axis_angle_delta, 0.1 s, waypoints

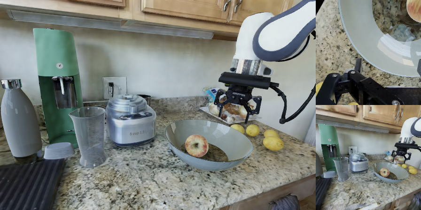R 477 177 148, 1 2 -100, 83 56 2, 85. Camera 97 650 370, 87 -38 -32, -39 -92 5

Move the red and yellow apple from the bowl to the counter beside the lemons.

position: 0.8 5.7 -0.1; rotation: -0.41 0.18 -0.89 4.0; gripper: 8.6
